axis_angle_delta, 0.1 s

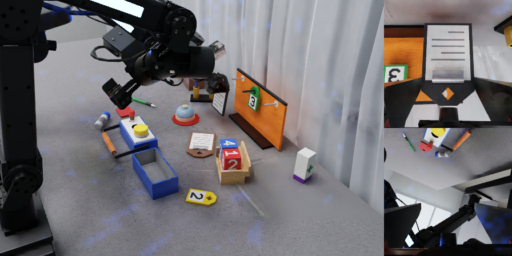R 270 -106 260, -14 84 -53, -88 -35 -32, 83. L 601 32 121, 81 -4 -59, 7 100 2, 72. Camera 23 -833 611, 41 74 -53, 87 -49 0

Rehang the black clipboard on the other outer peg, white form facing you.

left position: 0.4 -0.4 0.0; rotation: -0.90 0.21 0.38 0.7; gripper: 6.1
